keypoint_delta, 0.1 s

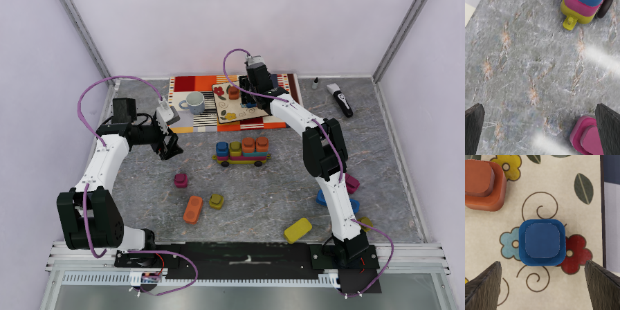R 50 852 748, -17 56 81, 98 0 21, 57. L -207 791 500, 71 57 40, 49 0 -87, 75. Camera 951, -3 87 49, 100 3 0

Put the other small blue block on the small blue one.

R505510508489500497509500502 L500500500502500496498500504
